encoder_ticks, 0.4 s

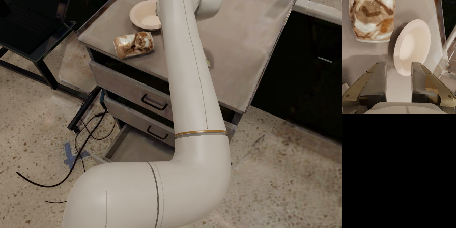R joints 12 41 33 33 -11 67 -108, 809 67 843, 43 52 -74, 48 57 67, 37. Camera 279 -222 1330, 45 23 -86, 45 -89 0
2181,2514,2421,2422,1919,2814,823,37

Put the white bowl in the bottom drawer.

2190,2528,2420,2422,1912,2801,826,38
